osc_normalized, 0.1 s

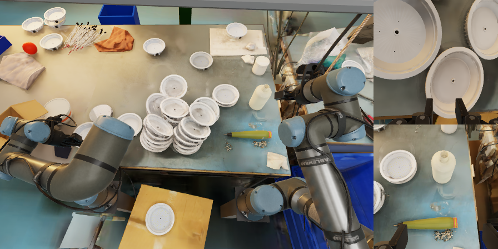R 375 -450 414, 46 -2 -89, -2 -100 1, 88. L 235 503 139, 15 -46 -87, 20 -85 49, 30. Camera -107 -49 1074, 46 2 -89, 5 -100 1

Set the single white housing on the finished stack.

[0.000, 0.000, 0.000, 0.000, 0.000, 0.000, -1.00, -0.025, 0.010, -0.054, -0.015, 0.015, 0.008, 0.31]
